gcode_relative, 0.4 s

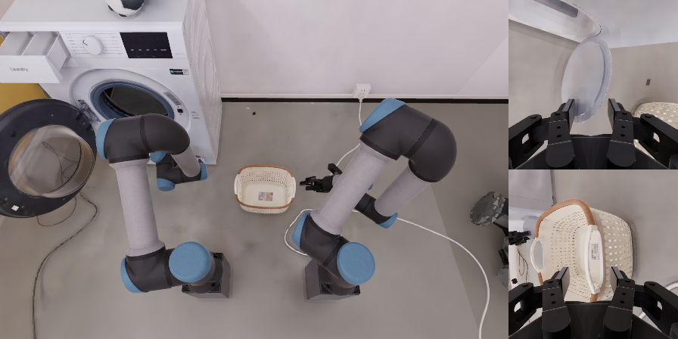R 407 -180 201, 22 74 -63, -8 -64 -77, 47. L 532 350 120, 18 -50 -85, 18 -83 53, 39. Camera -153 42 1373, 48 2 -87, 1 -100 -1

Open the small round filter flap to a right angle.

T1 G91 G1 X0.0 Y0.0 Z0.0 A0.0 B0.0 C0.0 S46.5
T2 G91 G1 X1.4 Y-4.0 Z-0.5 A0.0 B0.0 C0.0 S38.2
